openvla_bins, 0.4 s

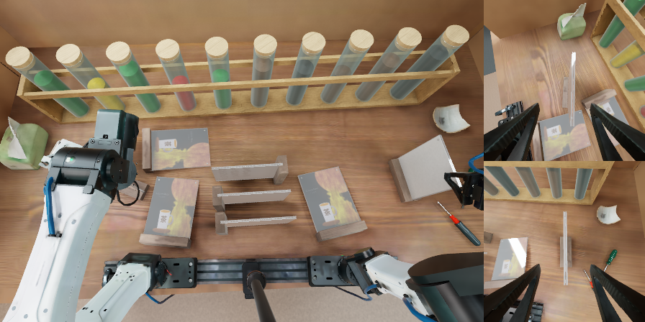R 491 32 583, -10 -31 95, 99 -12 7, 71. L -311 31 581, -59 7 80, 31 -90 31, 71. Camera 786, 0 -31 -95

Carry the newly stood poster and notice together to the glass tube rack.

128 128 128 128 128 128 197 128 128 127 129 127 127 196
